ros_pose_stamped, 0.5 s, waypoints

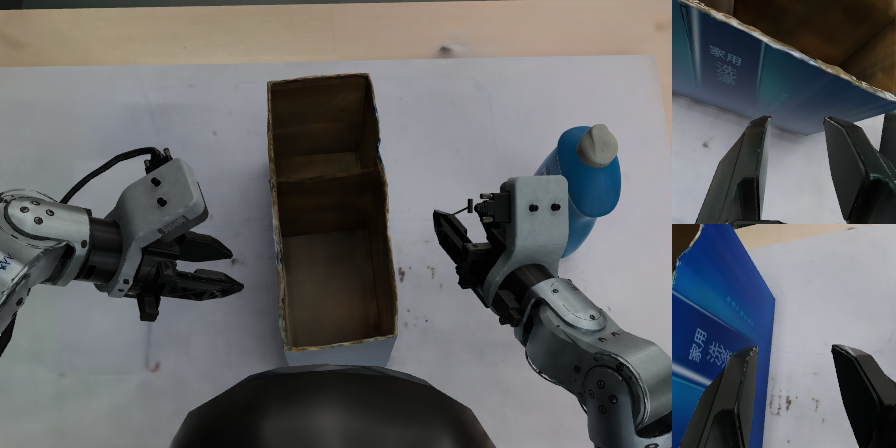R 324 -101 135, 76 34 -55, 17 -92 -35, 40. L 262 108 163, 7 -75 -65, -89 -34 30, 30. Camera 80 10 784, 34 1 -94, 2 -100 0
right_pose: {position: {x: 0.3236, y: -0.1008, z: 0.1346}, orientation: {x: -0.880, y: 0.002, z: -0.432, w: 0.197}}
right_gripper: {position: 0.0404}
left_pose: {position: {x: 0.2615, y: 0.1078, z: 0.1629}, orientation: {x: 0.781, y: -0.465, z: 0.246, w: 0.337}}
left_gripper: {position: 0.0297}

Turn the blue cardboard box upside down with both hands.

right_pose: {position: {x: 0.3263, y: -0.0847, z: 0.1058}, orientation: {x: -0.885, y: -0.033, z: -0.383, w: 0.262}}
right_gripper: {position: 0.0231}
left_pose: {position: {x: 0.2774, y: 0.1210, z: 0.1330}, orientation: {x: 0.801, y: -0.419, z: 0.235, w: 0.358}}
left_gripper: {position: 0.0166}
